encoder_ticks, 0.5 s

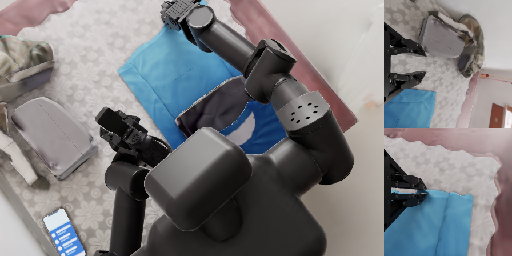R joints -38 -16 31 -43 -120 0 -50, 572 -267 31, 31 4 -95, -94 -15 -31, 9. L joints 1 15 -40 -116 56 28 80, 380 75 161, 61 20 -76, 31 -95 0, 41. Camera 54 25 1505, 13 -10 -99, -60 -80 0
1612,1865,2402,1557,684,2050,1482,9,2060,2224,1587,724,2688,2368,2954,41

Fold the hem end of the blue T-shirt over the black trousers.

1808,1763,2380,1066,775,1853,1293,0,2060,2224,1587,724,2688,2368,2954,42
